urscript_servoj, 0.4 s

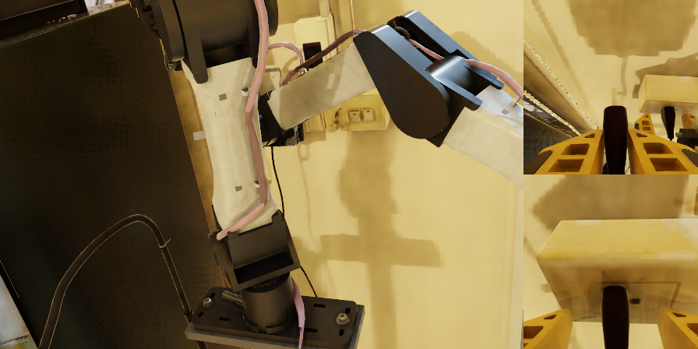R joints 66 151 125 -6 59 28, 385 312 1372, 96 5 -27, 6 -100 0, 55. L joints 39 77 68 -35 27 23, 334 390 1504, 78 6 -62, 9 -100 1, 15. Camera -403 -8 1687, 81 39 -44, 34 -92 -18
servoj([1.1520, 2.6369, 2.1899, -0.1095, 1.0298, 0.4928]) # right
rq_move(107) # right
servoj([0.6877, 1.3477, 1.1873, -0.6101, 0.4695, 0.4017]) # left
rq_move(214) # left

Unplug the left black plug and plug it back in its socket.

servoj([1.1508, 2.6330, 2.1813, -0.1034, 1.0291, 0.4915]) # right
rq_move(255) # right
rq_move(255) # left
